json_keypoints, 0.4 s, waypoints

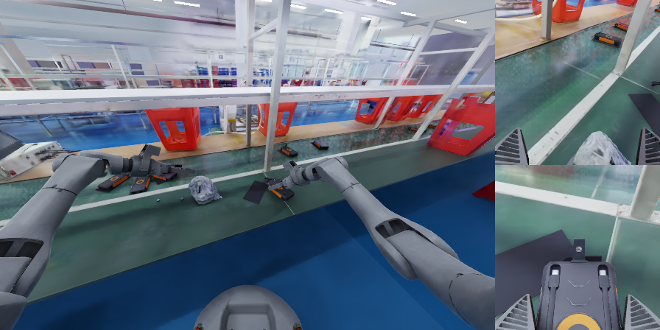R 686 -167 62, 53 40 -75, 59 -81 -1, 96. L 652 339 203, 63 -59 -51, -60 -78 16, 119. Base. Camera 48 24 639, 83 -1 -56, 0 -100 2
{"right": {"points": [623.0, -214.4, 152.0, 651.8, -120.0, 62.4, 720.7, -213.5, 61.4]}, "left": {"points": [576.7, 409.8, 264.2, 610.6, 284.7, 214.6, 694.0, 394.0, 191.8]}, "base": [0.0, 0.0, 0.000]}

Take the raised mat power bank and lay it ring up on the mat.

{"right": {"points": [623.1, -213.3, 122.0, 661.2, -132.9, 31.6, 710.0, -198.6, 30.8]}, "left": {"points": [578.4, 453.2, 254.7, 614.0, 342.2, 179.2, 693.6, 457.1, 177.3]}, "base": [-0.1, 0.0, 0.000]}
